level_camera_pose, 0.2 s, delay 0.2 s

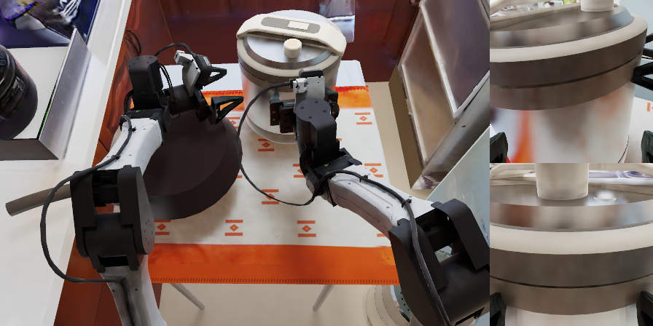R 68 630 522, -10 19 98, 100 1 10, 89. L -81 635 551, 89 17 41, 42 -2 -91, 88. Camera 852, -6 87 49, 100 7 0
R517657381490519598600501510089 L480659388589517541542498409088

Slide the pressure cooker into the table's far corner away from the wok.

R526646384467506594594497533088
